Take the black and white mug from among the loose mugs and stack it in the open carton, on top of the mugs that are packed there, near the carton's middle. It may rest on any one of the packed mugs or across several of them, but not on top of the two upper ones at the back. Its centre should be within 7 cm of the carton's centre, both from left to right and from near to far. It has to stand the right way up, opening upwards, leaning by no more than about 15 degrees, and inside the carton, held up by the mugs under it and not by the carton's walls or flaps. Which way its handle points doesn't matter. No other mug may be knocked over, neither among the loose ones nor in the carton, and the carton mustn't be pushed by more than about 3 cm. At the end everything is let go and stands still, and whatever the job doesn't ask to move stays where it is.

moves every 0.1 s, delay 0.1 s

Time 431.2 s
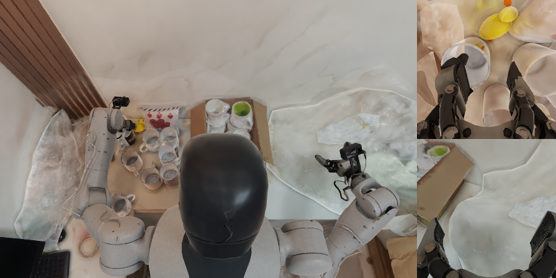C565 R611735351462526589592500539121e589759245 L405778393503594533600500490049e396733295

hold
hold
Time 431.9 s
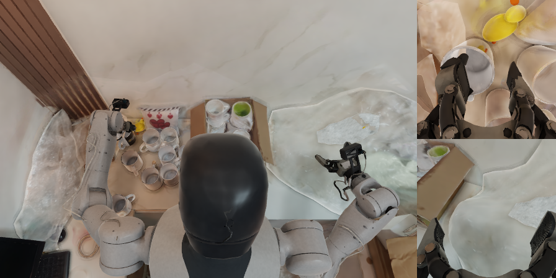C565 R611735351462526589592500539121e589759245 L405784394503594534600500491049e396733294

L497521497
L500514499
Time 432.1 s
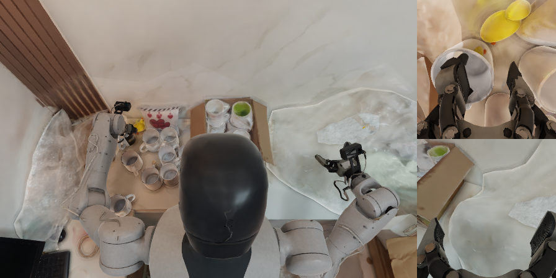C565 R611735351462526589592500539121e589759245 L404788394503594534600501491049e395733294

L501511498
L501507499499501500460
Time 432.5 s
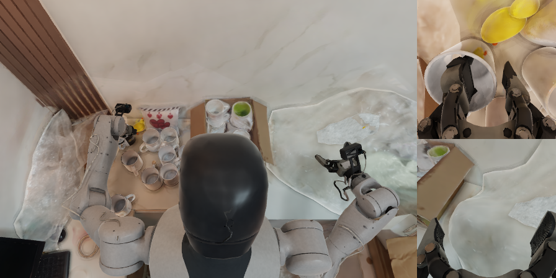C565 R611735351462526589592500539121e589759245 L404792393503594533600500490028e395733294

L499500500500500501481
L500500500500500501481
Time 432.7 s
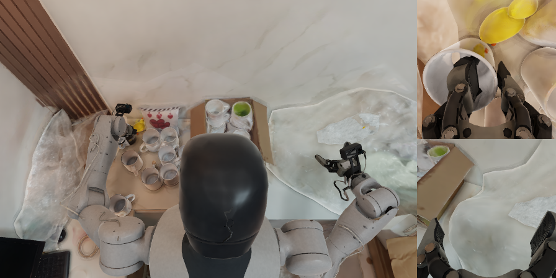C565 R611735351462526589592500539121e589759245 L404792393503594533600500490020e394732294

L500500500500500500481
hold
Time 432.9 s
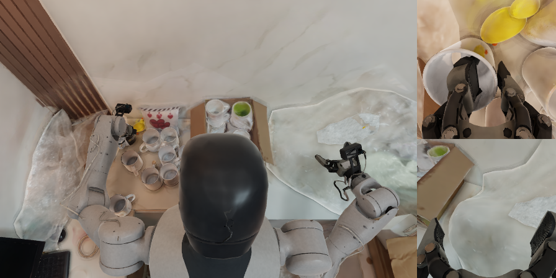C565 R611735351462526589592500539121e589759245 L404792393502594533600501490020e394732294

hold
hold
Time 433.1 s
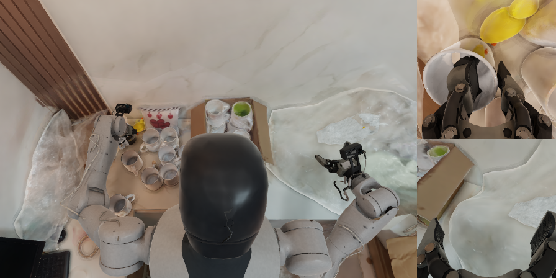C565 R611735351462526589592500539121e589759245 L404792393503594533600500490020e394732294

hold
L500490500
L500480500
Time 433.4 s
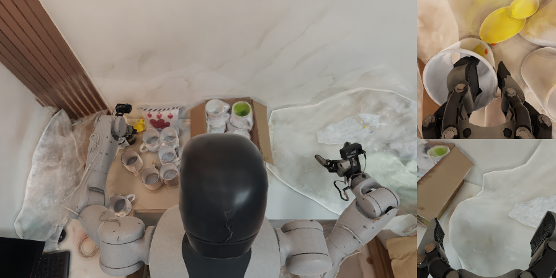C565 R611735351462526589592500539121e589759245 L404792393503595532600500490020e394732294

L499457503
L498439504
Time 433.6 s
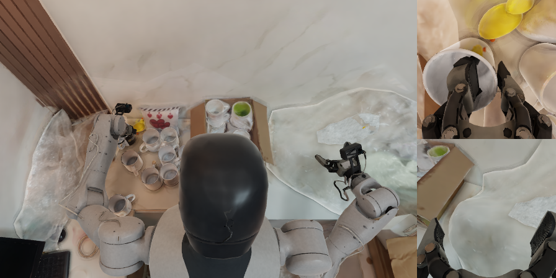C565 R611735351462526589592500539121e589759245 L405788392503595531599500490020e393731294

L501427506503500500490e484472508
L505425504e484466510
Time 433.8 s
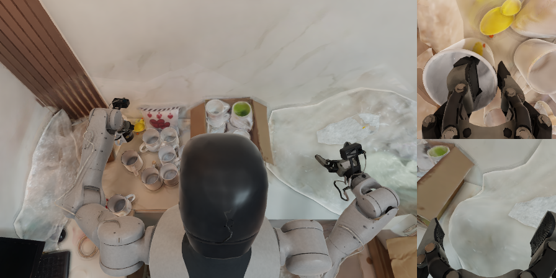C565 R611735351462526589592500539121e589759245 L405776392503595531600499490020e391727295

L518430500502502502490
L529434497502504501490
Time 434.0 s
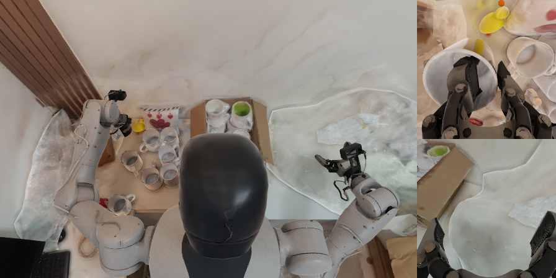C565 R611735351462526589592500539121e589759245 L407761392504595531600499490020e387719297

L542445493501508502490
L547453491501510502490
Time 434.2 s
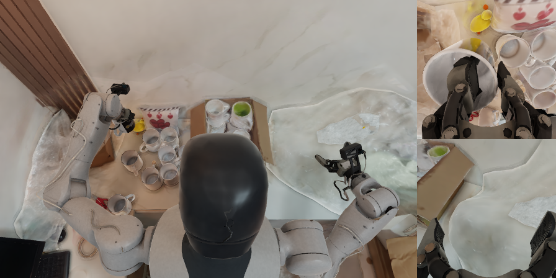C565 R611735351462526589592500539121e589759245 L415749390505595531599499487020e384710299

L558465489501513501490
L560471489502514501490
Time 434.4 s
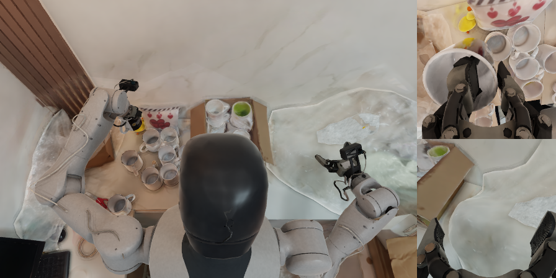C565 R611735351462526589592500539121e589759245 L426741388507595531598499479020e384702301

L566480487501516501490
L568485487501517501490
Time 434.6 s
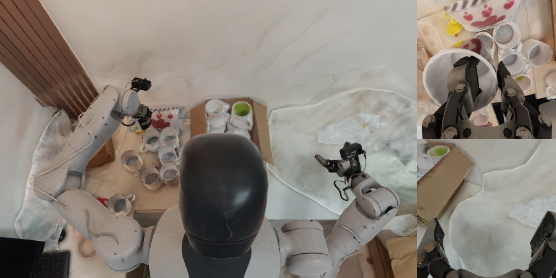C565 R611735351462526589592500539121e589759245 L438736385510595530595499469020e385697305

L568491486501517501490
L569495486501518500490
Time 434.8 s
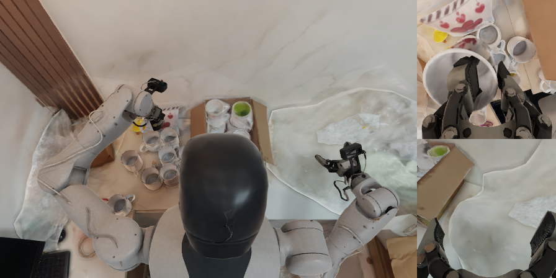C565 R611735351462526589592500539121e589759245 L452734381514595529591500458020e389695309

L569497486501519500490
L570498485501519500490e530490526
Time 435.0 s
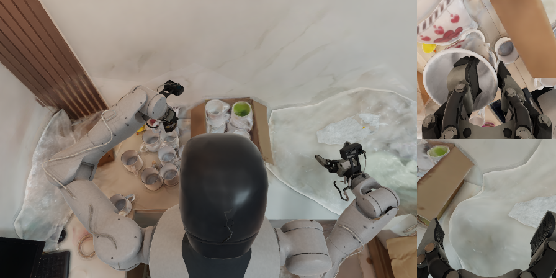C565 R611735351462526589592500539121e589759245 L466734378517595527584500446020e394695314

L570498485500518500490e533487526
L568497486501517501490
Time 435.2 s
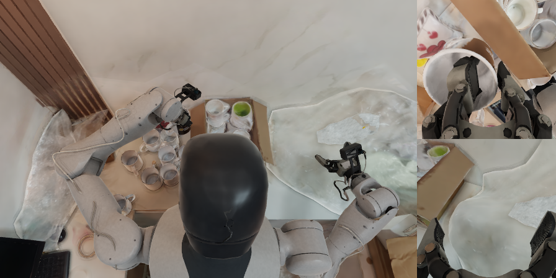C565 R611735351462526589592500539121e589759245 L480734374521595525576500436020e401693319

L568497487501516500490
L568498487501515500490
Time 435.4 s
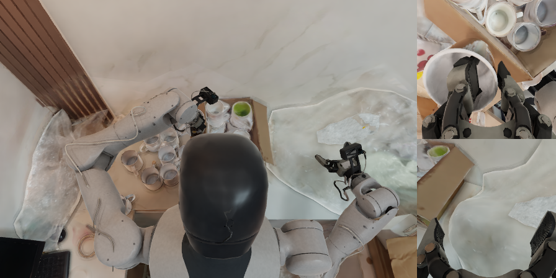C565 R611735351462526589592500539121e589759245 L494734371524595522568500427020e409692324

L561498489501513500490e542486517
L555498490501512500490e539483512
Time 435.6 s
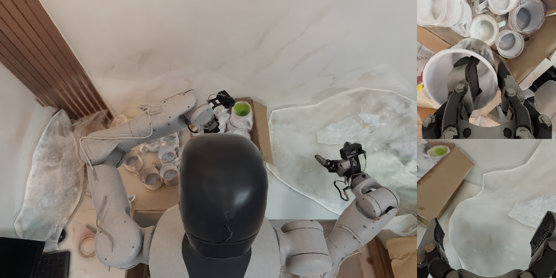C565 R611735351462526589592500539121e589759245 L508734367526595519560500420020e418691328

L537498494501509501490
L525498496500508500490
